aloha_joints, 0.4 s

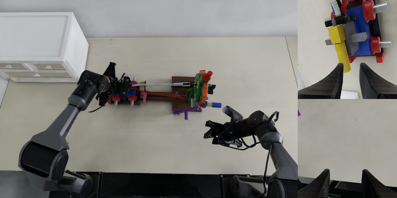R joints -5 77 -32 37 60 -6, 175 -197 116, -3 51 -86, -39 -80 -46, 37. L joints -18 92 -69 3 48 88, 368 188 184, 39 -7 -92, -88 26 -39, 18. Camera -11 4 989, 37 5 -93, 2 -100 -4
[-0.312, 1.610, -1.211, 0.055, 0.843, 1.531, 0.19, -0.081, 1.343, -0.556, 0.640, 1.053, -0.103, 0.38]

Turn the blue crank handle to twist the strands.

[-0.203, 1.643, -1.272, -0.075, 0.883, 1.496, 0.18, -0.225, 1.350, -0.559, 0.842, 1.100, -0.034, 0.39]
